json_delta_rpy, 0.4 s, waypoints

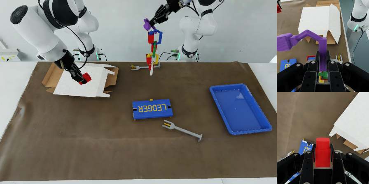R 542 -283 277, -1 33 -94, -89 -43 -14, 32. L 282 50 407, 6 -71 -71, -99 3 -11, 14. Camera 1041 -46 876, -58 3 -82, 2 100 2

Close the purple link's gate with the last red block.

{"right": {"position": {"x": -41.7, "y": 126.5, "z": 102.7}, "rotation": {"roll": 7.6, "pitch": -11.1, "yaw": 24.3}, "grip": 0.00}, "left": {"position": {"x": 0.0, "y": 0.2, "z": 0.0}, "rotation": {"roll": 0.0, "pitch": 0.1, "yaw": 0.1}, "grip": 0.00}}
